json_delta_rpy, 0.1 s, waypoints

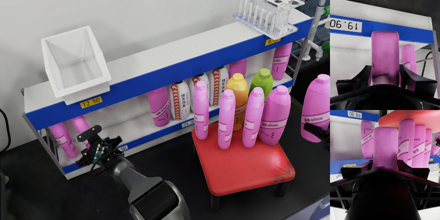R 239 -203 261, 92 35 -18, -36 93 -2, 44. L 553 430 164, 82 20 -54, -23 97 0, 45. Camera -99 369 905, 67 -22 -71, -41 -91 -10

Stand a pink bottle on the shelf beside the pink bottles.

{"right": {"position": {"x": 48.9, "y": -39.1, "z": -20.8}, "rotation": {"roll": -0.8, "pitch": 5.1, "yaw": -10.2}, "grip": 0.39}, "left": {"position": {"x": 33.3, "y": 7.2, "z": 33.6}, "rotation": {"roll": 1.5, "pitch": -6.6, "yaw": -0.1}, "grip": 0.39}}
